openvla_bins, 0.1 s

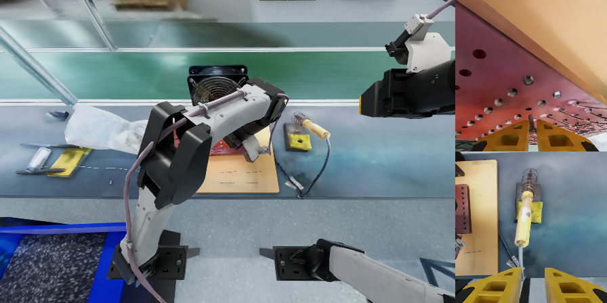R 286 -88 319, 2 -2 100, 100 2 -2, 17. L 9 -38 569, -40 26 88, -66 58 -48, 4. Camera 550, -1 -50 -87

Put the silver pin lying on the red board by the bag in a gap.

128 128 128 128 128 128 48 128 129 129 127 128 128 0
